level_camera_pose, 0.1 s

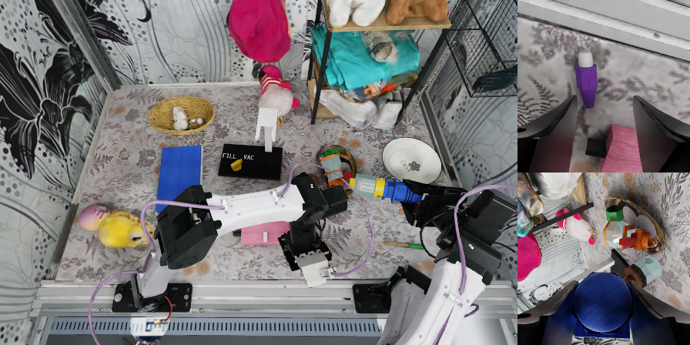R 331 664 328, -2 55 84, -7 83 -55, 42. L 81 793 206, 11 86 -49, -96 -3 -26, 48. Camera 852, -3 86 50, 100 3 0
R583666332498555584493583445042 L520698302511586451404497474048

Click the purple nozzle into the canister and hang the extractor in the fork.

R583666332498555584493583445000 L519704298507585449404492473047
